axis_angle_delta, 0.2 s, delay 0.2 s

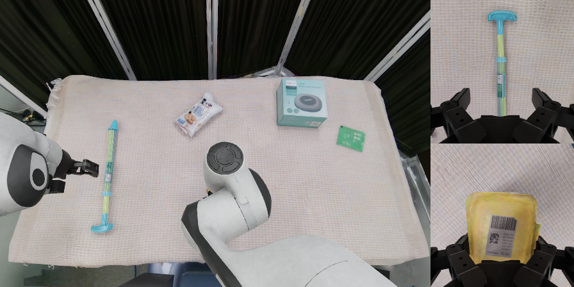R 390 -5 122, 0 0 -100, -82 57 0, 74. L 390 405 198, 0 0 -100, -13 99 0, 85. Camera 254 2 867, 36 3 -93, 7 -100 0

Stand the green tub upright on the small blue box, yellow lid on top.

right position: 0.0 0.1 2.1; rotation: -0.76 0.65 -0.03 0.4; gripper: 8.5
left position: 0.0 0.0 0.0; rotation: 0.60 0.47 -0.65 0.1; gripper: 8.5
